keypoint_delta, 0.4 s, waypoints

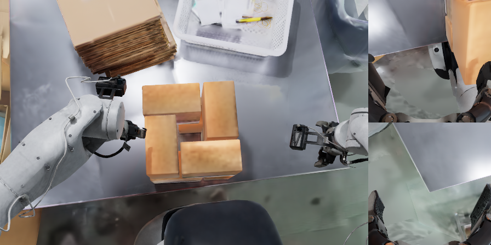R 407 1070 175, -10 100 3, 23 0 97, 120. L -169 918 187, 1 99 10, 100 0 -8, 119. Camera 1261, 0 97 23, 100 0 0

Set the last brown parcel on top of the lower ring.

done
